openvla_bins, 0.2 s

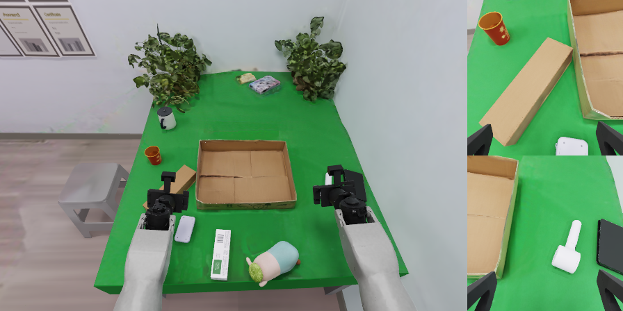R 344 114 842, 6 -22 97, 99 -13 -9, 89. L -229 139 848, -9 -19 98, 99 10 11, 89. Base. Head 0 51. Camera 959, 0 -63 -78

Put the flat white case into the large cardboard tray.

128 128 128 128 128 128 252 128 128 128 128 128 128 253 136 129 128 128 128
